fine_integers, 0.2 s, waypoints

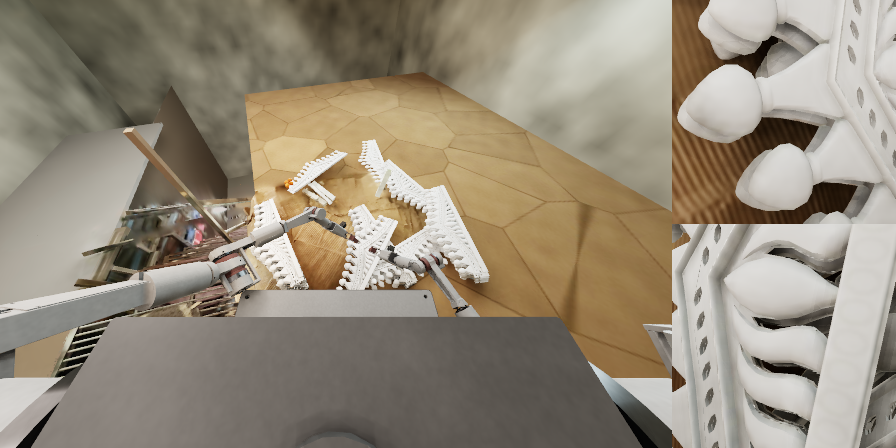R 544 -199 102, 56 24 -79, -26 -86 -45, 78. L 626 -80 99, 7 -61 -79, -62 -65 45, 78. Base. Camera 114 -1 948, 59 0 -81, 0 -100 0
54368,-19930,10196,-26073,5442,-7489,7820,62631,-7986,9854,23888,-8021,3604,7820,0,0,0

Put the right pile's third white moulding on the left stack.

54450,-19949,10002,-26073,5442,-7489,7820,62723,-8003,9634,23888,-8021,3604,7820,0,0,0
